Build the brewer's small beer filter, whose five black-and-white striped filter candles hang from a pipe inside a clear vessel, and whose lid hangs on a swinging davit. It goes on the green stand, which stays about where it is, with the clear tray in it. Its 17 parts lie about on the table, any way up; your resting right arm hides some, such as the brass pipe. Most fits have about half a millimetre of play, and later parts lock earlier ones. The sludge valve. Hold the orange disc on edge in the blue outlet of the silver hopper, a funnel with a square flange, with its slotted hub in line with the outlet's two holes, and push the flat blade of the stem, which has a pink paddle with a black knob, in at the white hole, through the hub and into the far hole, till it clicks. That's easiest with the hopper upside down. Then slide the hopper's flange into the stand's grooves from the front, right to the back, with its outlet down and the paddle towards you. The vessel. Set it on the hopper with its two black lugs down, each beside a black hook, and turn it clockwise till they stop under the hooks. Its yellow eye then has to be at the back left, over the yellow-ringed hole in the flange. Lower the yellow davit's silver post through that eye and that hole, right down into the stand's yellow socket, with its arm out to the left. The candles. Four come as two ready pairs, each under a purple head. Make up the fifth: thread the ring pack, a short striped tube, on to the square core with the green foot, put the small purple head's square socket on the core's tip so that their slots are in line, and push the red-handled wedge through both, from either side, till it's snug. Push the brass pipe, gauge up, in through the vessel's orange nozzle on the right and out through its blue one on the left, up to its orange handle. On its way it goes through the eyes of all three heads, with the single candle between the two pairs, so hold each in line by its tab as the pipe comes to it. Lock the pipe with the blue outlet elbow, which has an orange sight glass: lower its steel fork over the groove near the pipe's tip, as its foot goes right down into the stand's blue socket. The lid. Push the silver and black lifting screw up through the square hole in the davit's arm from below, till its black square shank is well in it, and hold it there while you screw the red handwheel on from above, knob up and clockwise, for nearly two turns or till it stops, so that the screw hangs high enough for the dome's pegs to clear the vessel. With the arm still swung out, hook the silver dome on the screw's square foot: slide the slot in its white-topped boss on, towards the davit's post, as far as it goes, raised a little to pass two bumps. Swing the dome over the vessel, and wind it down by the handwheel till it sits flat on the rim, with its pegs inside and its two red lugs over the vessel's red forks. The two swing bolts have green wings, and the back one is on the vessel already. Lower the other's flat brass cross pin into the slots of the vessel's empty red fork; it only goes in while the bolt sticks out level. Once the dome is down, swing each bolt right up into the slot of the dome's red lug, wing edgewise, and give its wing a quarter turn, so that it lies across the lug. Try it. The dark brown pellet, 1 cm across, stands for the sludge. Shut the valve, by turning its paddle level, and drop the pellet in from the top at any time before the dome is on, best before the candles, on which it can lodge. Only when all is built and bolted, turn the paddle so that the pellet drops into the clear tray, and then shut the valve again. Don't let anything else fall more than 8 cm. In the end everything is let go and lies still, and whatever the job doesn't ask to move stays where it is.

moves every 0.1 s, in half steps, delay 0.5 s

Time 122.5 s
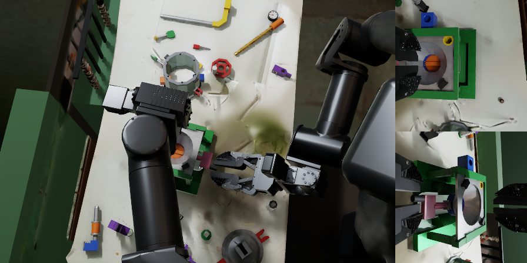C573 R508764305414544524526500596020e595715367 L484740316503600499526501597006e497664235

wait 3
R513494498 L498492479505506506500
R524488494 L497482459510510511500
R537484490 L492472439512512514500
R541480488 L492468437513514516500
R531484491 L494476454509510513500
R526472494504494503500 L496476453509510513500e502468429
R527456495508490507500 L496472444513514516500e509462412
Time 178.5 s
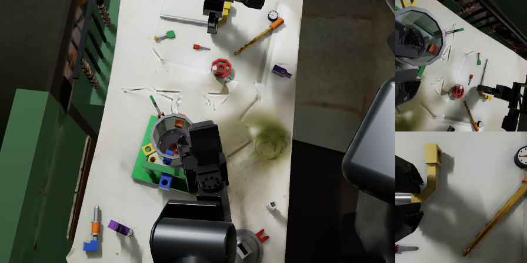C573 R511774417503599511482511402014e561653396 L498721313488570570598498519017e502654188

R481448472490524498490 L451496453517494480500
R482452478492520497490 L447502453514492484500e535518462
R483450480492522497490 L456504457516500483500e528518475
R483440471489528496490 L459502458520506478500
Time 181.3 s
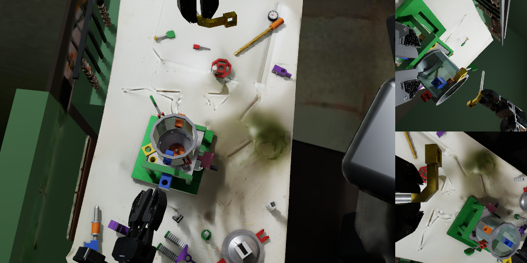C573 R499710380504589455404491473014e574628399 L473742287525517595571430493017e511680185

R485444465487528497490
R488452472493516499490
R488454472491518500490
R484446463488530499490
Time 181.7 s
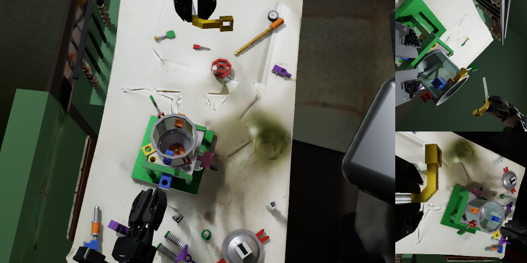C573 R496701374498586449401492490014e579624400 L473742287525517595571430493017e511680185

R488458472494518501490
R489464470493516504490
R483458462487528505490
R483454453487532509490
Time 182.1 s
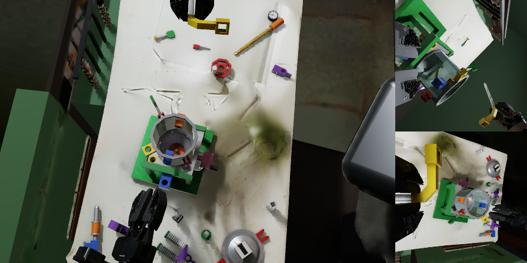C573 R495693369493583444400494504014e582621400 L473742287525517595571430493017e511680185

R483464453488532513490
R486476451489530514490
R487484453490528516490
R487488453491528518490
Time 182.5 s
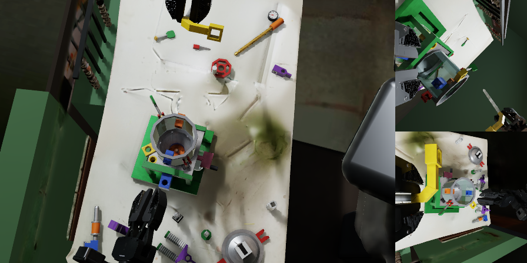C573 R492686364484579440402497522014e587619400 L473742287525517595571430494017e511680185

R486490451490528521490
R488492450490528521490
R488492450491528518490
R488492450491526518490
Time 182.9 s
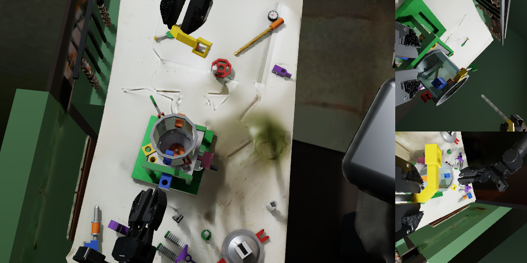C573 R487680354460570440413492549014e596622402 L473742287525517595571430494017e511680185

R489490452492526520490
R488492450490528521490
R490494449489528519490
R490498449489528519490
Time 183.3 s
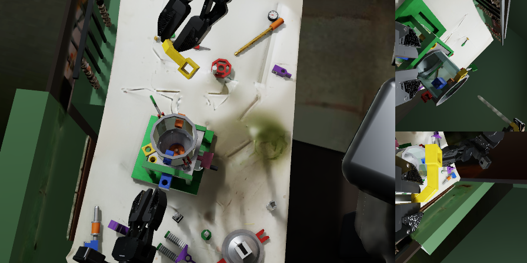C573 R484679345438559448429486569014e602630404 L473742287525517595571430494017e511680185

R490498449491526518490
R492502448490526516490
R492502448490528516490
R492504445490526516490
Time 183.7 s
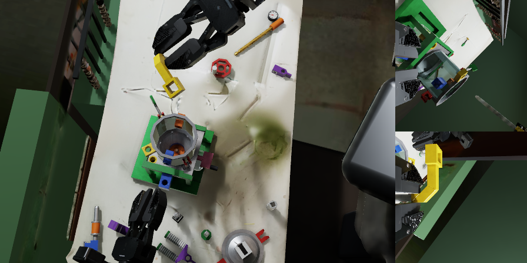C573 R480678337420546460448483584014e602634405 L473742287525517595571430494017e511680185

R492502444488526517490
R489502447488528517490
R487502448488526517490
R485500449488526517490
